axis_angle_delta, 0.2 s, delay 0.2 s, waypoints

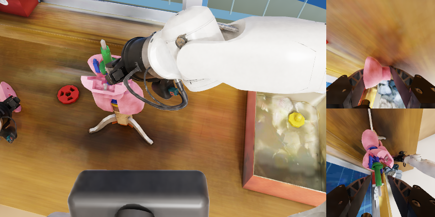R 393 79 355, 43 58 -69, -71 69 13, 44. L 476 486 21, 71 18 -68, -50 81 -31, 47. Camera 0 -25 854, 49 2 -87, 2 -100 -1

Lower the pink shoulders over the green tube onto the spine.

right position: -1.4 -2.0 -1.4; rotation: 0.72 0.66 0.21 11.6; gripper: 4.5
left position: -0.1 0.1 -0.1; rotation: -0.21 0.14 -0.97 0.2; gripper: 0.1
